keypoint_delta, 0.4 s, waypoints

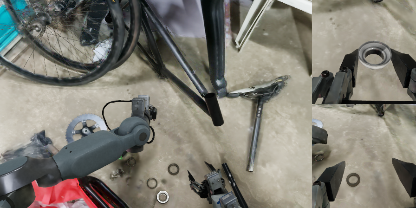R 145 977 267, -34 52 79, 90 -6 42, 68. L -34 1023 527, 11 74 67, 99 -7 -8, 43. Camera 1196, 0 88 47, 100 0 0

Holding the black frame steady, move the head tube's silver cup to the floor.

R435562463510536473511543471 L477612516443506505528496497
